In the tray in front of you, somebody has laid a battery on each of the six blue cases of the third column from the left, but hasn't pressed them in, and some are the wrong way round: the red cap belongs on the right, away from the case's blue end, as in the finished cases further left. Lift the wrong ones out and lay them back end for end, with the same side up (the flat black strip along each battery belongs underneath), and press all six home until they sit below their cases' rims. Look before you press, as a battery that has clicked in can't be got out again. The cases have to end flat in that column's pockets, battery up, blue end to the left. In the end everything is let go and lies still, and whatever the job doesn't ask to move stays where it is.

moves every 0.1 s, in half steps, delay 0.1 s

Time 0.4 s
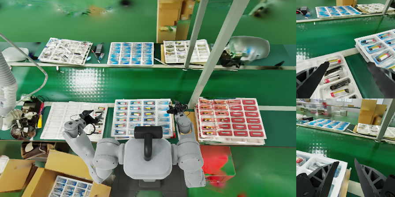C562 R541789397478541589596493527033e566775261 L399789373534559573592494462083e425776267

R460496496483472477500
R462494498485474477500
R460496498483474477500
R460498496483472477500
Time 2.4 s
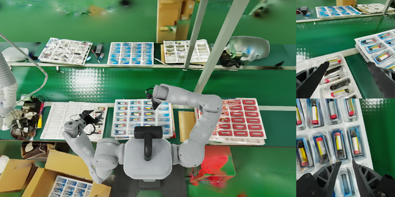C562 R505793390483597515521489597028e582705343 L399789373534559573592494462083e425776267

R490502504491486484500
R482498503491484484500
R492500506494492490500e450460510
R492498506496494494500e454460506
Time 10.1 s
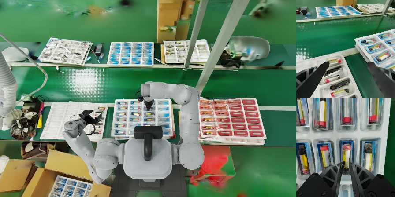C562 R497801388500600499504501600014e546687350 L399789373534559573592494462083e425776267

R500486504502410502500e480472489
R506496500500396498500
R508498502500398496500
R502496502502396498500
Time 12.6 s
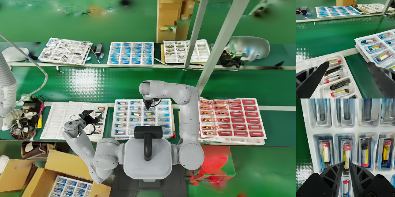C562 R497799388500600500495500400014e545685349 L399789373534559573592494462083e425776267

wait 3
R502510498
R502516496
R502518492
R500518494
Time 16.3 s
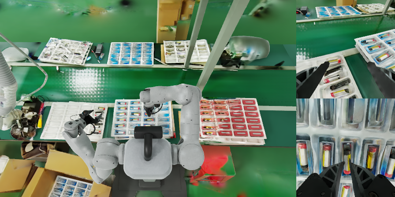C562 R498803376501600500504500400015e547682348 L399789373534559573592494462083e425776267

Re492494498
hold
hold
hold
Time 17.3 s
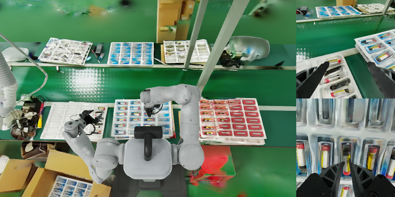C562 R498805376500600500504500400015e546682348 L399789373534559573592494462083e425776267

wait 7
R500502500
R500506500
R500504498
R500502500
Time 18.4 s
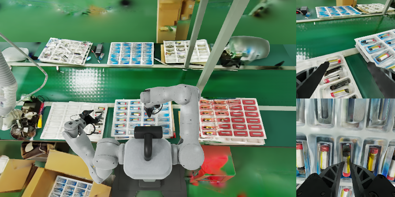C562 R498806376500600500504500400015e546683348 L399789373534559573592494462083e425776267

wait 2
R500500500500500500494
R500500500500500500494
R500500500500500500495
R500500500500500500505
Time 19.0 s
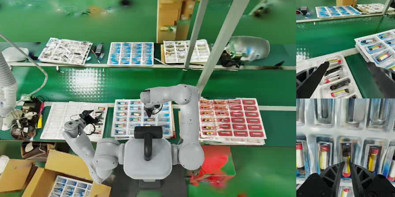C562 R498806376500600500504500400015e546683348 L399789373534559573592494462083e425776267

hold
R500496500
R500492500
R500484500
R500476500
R498468500
R498462500
R498474502500546500500
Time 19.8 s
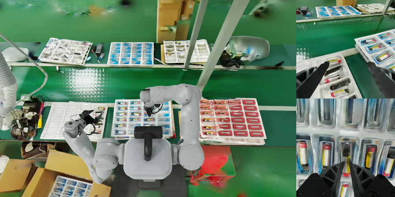C562 R498801376500600500505500400014e547681347 L399789373534559573592494462083e425776267

R500488502500590500500
R498498496498604502500
R498500496498606502500e478482493
R500498496498614500500e459466486
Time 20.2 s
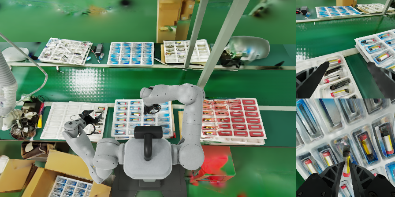C562 R497799376499600500451499413014e550681347 L399789373534559573592494462083e425776267

R510496506500626494500e459466484
R512496507500634494500e472476489
R514496503500640494500e486486493
R514496499498642494500
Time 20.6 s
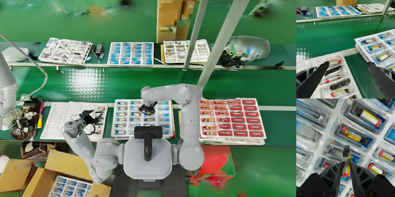C562 R496799376498600500406498466014e546678346 L399789373534559573592494462083e425776267

R512498495496634496500
R508498494498622498500
R502498496498608500500e536522510
R498500496498604502500e541532514
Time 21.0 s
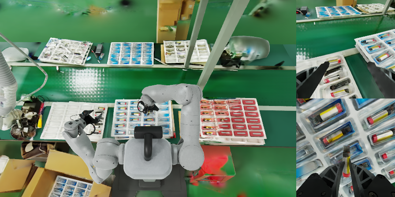C562 R498799377501600501416500555014e547678346 L399789373534559573592494462083e425776267

R494500494498606504500
R494498496500604502500
R494500496500602502500
R494500496498558502500e532538509
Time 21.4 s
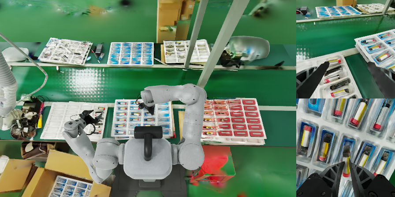C562 R498799377501600501480499598014e554684348 L399789373534559573592494462083e425776267

R496500494498514502500
R496498498
hold
hold
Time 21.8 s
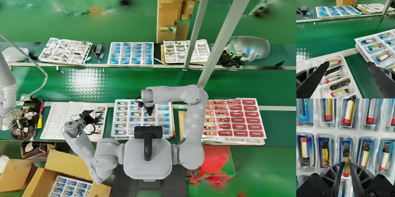C562 R498799376500600500496500600014e558688349 L399789373534559573592494462083e425776267

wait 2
R498508500500498500500
R498516500500496500500
R498516500
R500514498e476486499
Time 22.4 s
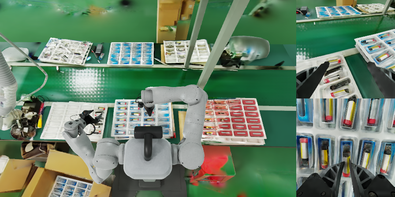C562 R497801376500600500494500600014e557689349 L399789373534559573592494462083e425776267

R500514500e472482499
R506512506
R504512504
R500510502
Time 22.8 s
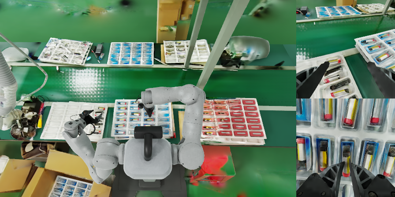C562 R497803376500600500494500600014e554687349 L399789373534559573592494462083e425776267

R500508500e482490499
Re480486497
R504498506500498498514
R502498504500500500509
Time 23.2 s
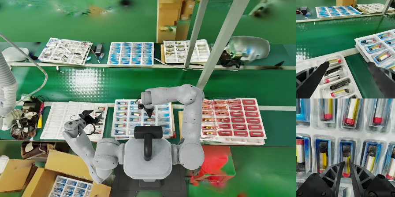C562 R497805375500600500494500600016e552687349 L399789373534559573592494462083e425776267

R500498504502500500505
hold
hold
hold
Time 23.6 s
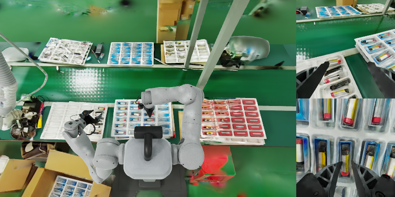C562 R497805376500600500494500600024e551686349 L399789373534559573592494462083e425776267

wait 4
R500492500
R500482500
R499482470500502500491
R499488442500506500491
R497494444498504500494e500480492
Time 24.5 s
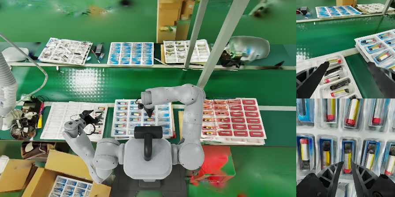C562 R497802372500600501496499600018e552684348 L399789373534559573592494462083e425776267

R496498446e494476492
R502500448502502498500
R503502444500504498500
R498498456
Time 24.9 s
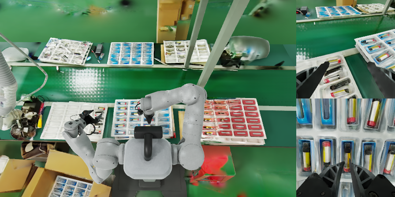C562 R497802361500600500499500600015e553681347 L399789373534559573592494462083e425776267

R498500466500502502500e480474491
R499504474e472472491
R507506484
R503508484500502498500
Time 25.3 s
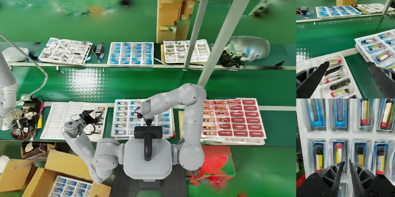C562 R496802355499600500500500600015e551678346 L399789373534559573592494462083e425776267

R501508486
R501510484e480492497
R499510482e478490495
R503508488
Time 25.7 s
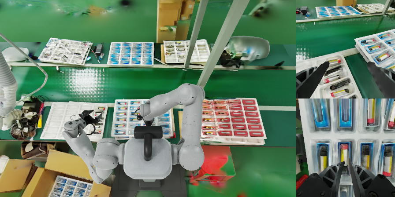C562 R496803352499600500502500600015e549678346 L399789373534559573592494462083e425776267

R502504494
R502502496
hold
hold
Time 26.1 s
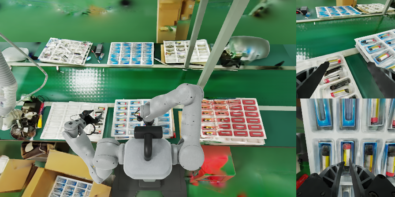C562 R496804351500600500501500600015e548677346 L399789373534559573592494462083e425776267

hold
R500504502
R500506502500496500500
R500510502
R500512500
R500510500
R500504500
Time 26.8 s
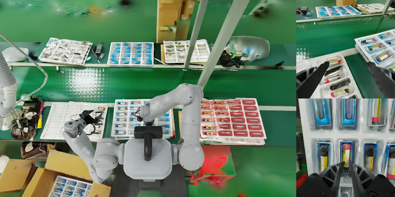C562 R496805351500600500500500600015e547678346 L399789373534559573592494462083e425776267

Re492496498
Re492496498
hold
hold
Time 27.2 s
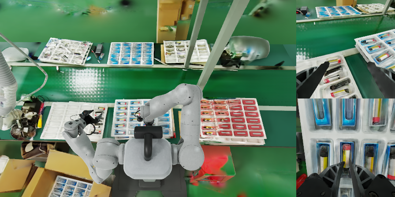C562 R496806351500600500500500600015e546678346 L399789373534559573592494462083e425776267

hold
R500504500
R500506498
R500506498
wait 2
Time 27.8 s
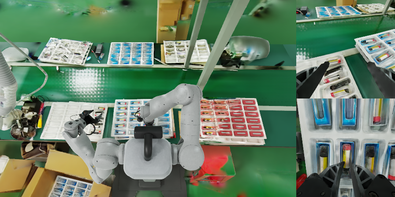C562 R496806351500600500500500600015e546678346 L399789373534559573592494462083e425776267

hold
R500502500500500500494
R500500500500500500494
R500500500500500500495
R500500500500500500505
hold
R500496500
R500492500
R500484500
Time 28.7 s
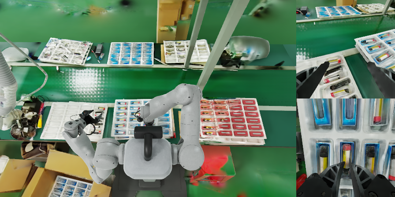C562 R496806351500600500500500600015e546678346 L399789373534559573592494462083e425776267

R498478500
R498468502
R498462502
R498474504500456500500
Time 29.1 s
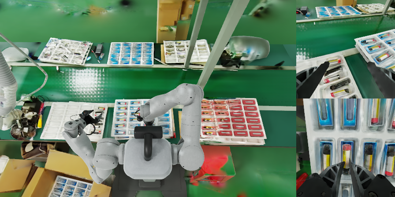C562 R496802351500600500500500600015e547675344 L399789373534559573592494462083e425776267

R500488502500410500500
R504496500500396500500
R506498502502396498500
R506498502502396498500
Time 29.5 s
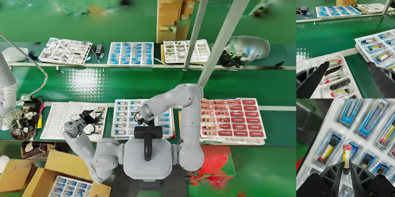C562 R496800351499600500441500581015e544670342 L399789373534559573592494462083e425776267

R506498502500396498500e488492493
R506498504502396498500e498498498
R500498502500398500500
R500498500500398500500
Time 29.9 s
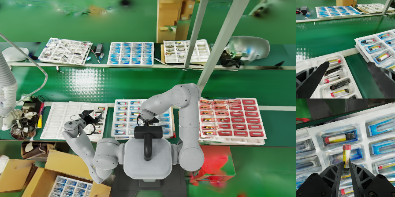C562 R496800351500600500401500515014e540668340 L399789373534559573592494462083e425776267

R502498504502396500500
R502498504502396500500e510506504
R502498502500396498500e524512511
R496498498498398500500
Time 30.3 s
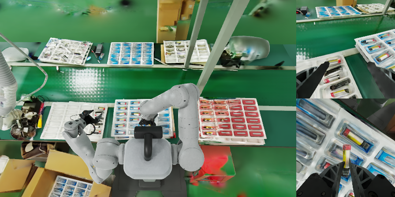C562 R497800351501600500420501441014e540668339 L399789373534559573592494462083e425776267

R494498498500398502500
R496500498500398502500
R498500496498396500500
R498500496498438500500e516512509
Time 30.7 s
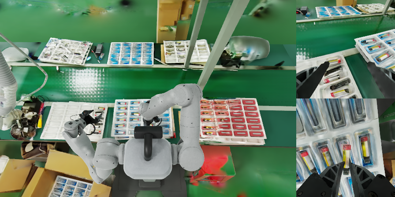C562 R497800351500600501482501402014e543670342 L399789373534559573592494462083e425776267

R500498500498480500500e514508505
hold
R496498502
hold
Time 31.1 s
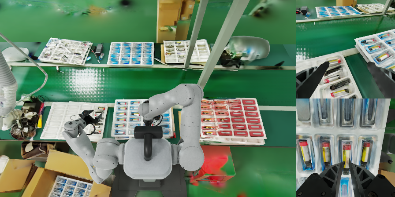C562 R497800351501600500500500400014e545672342 L399789373534559573592494462083e425776267

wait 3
R500508498502498500500
R502516496500496500500
R504518492498494500500
R504516496
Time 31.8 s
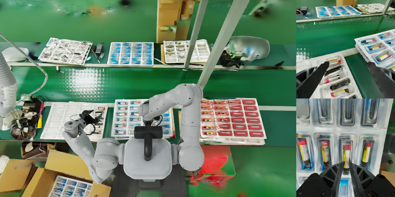C562 R497801351500600500502500400014e545673343 L399789373534559573592494462083e425776267

R502516498
R500516500
R500514500
R500510500
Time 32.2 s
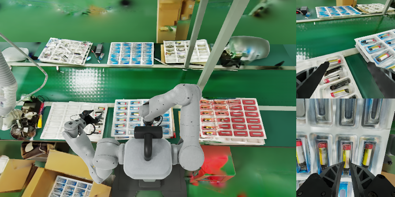C562 R497804350500600500503500400014e544674344 L399789373534559573592494462083e425776267

R502506498
R502504500
R502504500500500500514
R500502498500500500509
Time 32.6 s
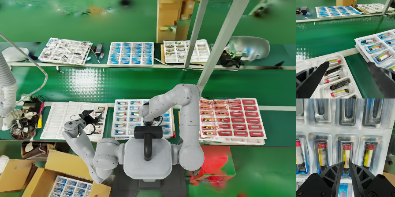C562 R497805351500600500503500400016e544675345 L399789373534559573592494462083e425776267

R500502500500500500505
hold
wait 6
R500488500
R500478500
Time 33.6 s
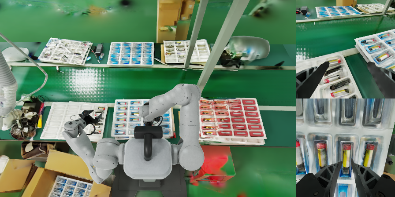C562 R497805350500600500503500400024e544675345 L399789373534559573592494462083e425776267

R501478482502504500484
R501486468502506500484
R502492464500504500491
R501492474
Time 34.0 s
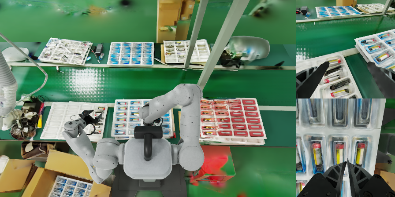C562 R497802346500600500500500400007e545673343 L399789373534559573592494462083e425776267

R501494484
R501500488500502500500
R500504490
R501504486500504500500
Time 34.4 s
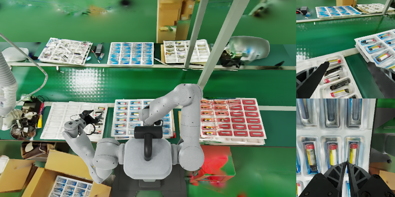C562 R498802343500600500499500400006e545672343 L399789373534559573592494462083e425776267

R501506484
R499506484
R499506484500502500500
R498502490
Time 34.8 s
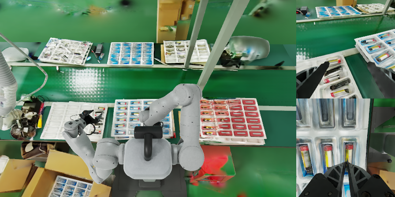C562 R498803340501600500496500400006e544673343 L399789373534559573592494462083e425776267

R500500494
hold
hold
hold
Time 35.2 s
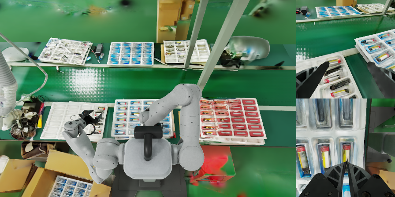C562 R498804339501600500496500400006e544674344 L399789373534559573592494462083e425776267

hold
R498508500
R498516500
R500516500
R502514500
R502508500
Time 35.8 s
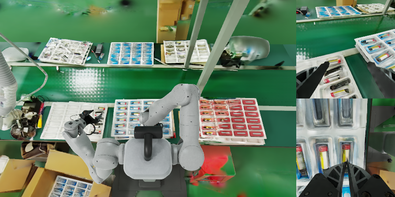C562 R497806339500600500496500400006e543675344 L399789373534559573592494462083e425776267

R502504500
R500492500
R500480500
R499476524
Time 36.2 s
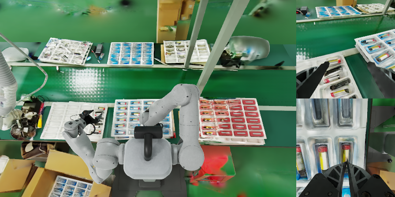C562 R497806339501600500496500400006e543675344 L399789373534559573592494462083e425776267

R498478550
R497488562
R497498558
R500506536
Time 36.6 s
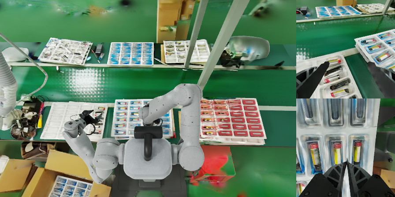C562 R497802347500600500497500400006e545673344 L399789373534559573592494462083e425776267

R501512516
R502516504
R502518502
R502516502
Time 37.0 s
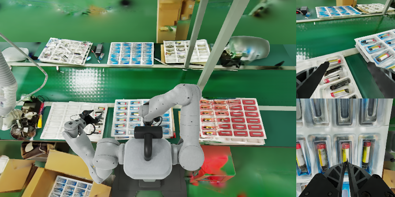C562 R497804350500600500496500400006e544675345 L399789373534559573592494462083e425776267

R502514500
R502510498
R502506498
R502492500
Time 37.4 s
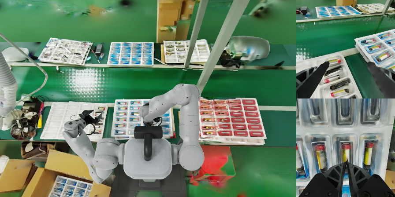C562 R497806351500600500496500400006e544676345 L399789373534559573592494462083e425776267

R502480500
R501474526
R500476552
R501486566
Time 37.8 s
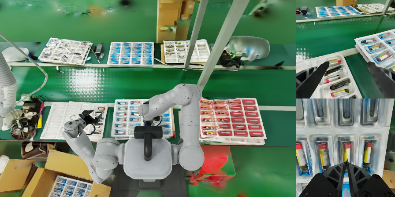C562 R497803353500600499497499400006e544675344 L399789373534559573592494462083e425776267

R503496564
R502506540
R501514518
R502518504
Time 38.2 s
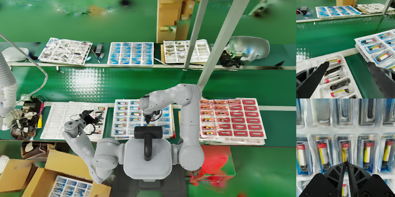C562 R497803363500600500496500400006e544676345 L399789373534559573592494462083e425776267

R502518502
R502516500
R502514500
R502508500
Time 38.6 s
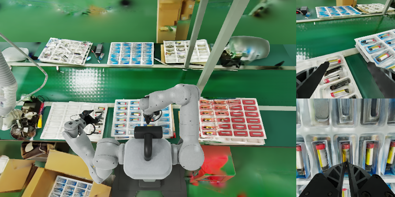C562 R497806363500600500496500400006e544678346 L399789373534559573592494462083e425776267

R502504500
R502490500
R502480500
R501476522
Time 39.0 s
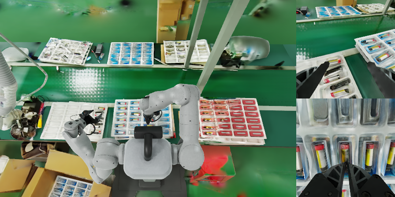C562 R497805363500600500496500400006e544678346 L399789373534559573592494462083e425776267

R500480538
R502486544
R505492526
R503498522
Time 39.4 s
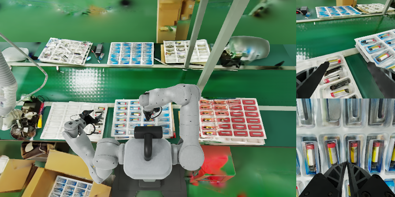C562 R497802368500600500496500400006e544677345 L399789373534559573592494462083e425776267

R503500522
R503500524
R501502518
R501502516
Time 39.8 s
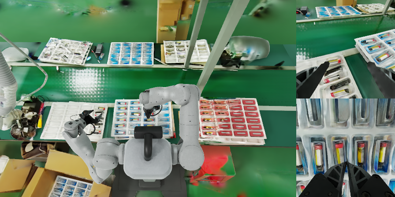C562 R497802372500600500496500400006e543677346 L399789373534559573592494462083e425776267

R501502516
R502502510
R502506506
R502508506
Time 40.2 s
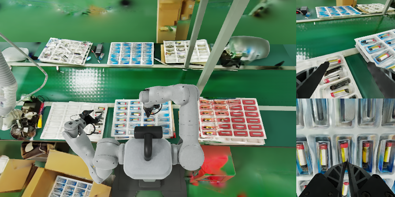C562 R497802375500600500496500400006e543678346 L399789373534559573592494462083e425776267

R502506504
R502504502
hold
hold
